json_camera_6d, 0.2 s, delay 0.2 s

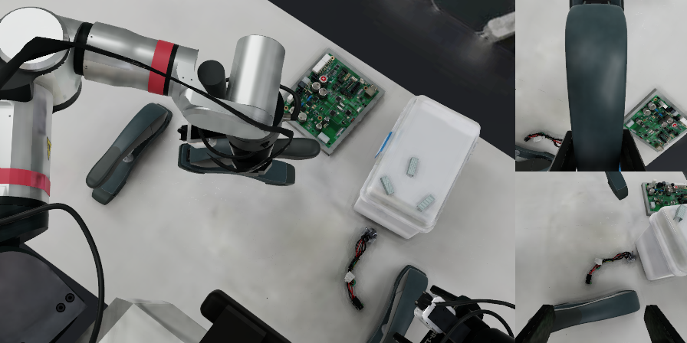R 266 237 861, -47 -24 85, 66 -74 16, 86. L -6 -39 913, 0 27 96, 3 -96 27, 34. Camera 1090, 0 -27 -96
{"right": {"position": [0.266, 0.237, 0.861], "rotation": [-0.591, -0.635, -0.498, 0.658, -0.736, 0.157], "gripper": 0.086}, "left": {"position": [-0.006, -0.039, 0.913], "rotation": [-1.000, -0.025, 0.005, 0.025, -0.961, 0.274], "gripper": 0.034}}

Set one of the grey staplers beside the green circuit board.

{"right": {"position": [0.264, 0.246, 0.880], "rotation": [-0.436, -0.854, -0.284, 0.872, -0.479, 0.101], "gripper": 0.080}, "left": {"position": [0.046, 0.004, 0.907], "rotation": [-0.850, -0.508, 0.138, 0.527, -0.819, 0.228], "gripper": 0.000}}
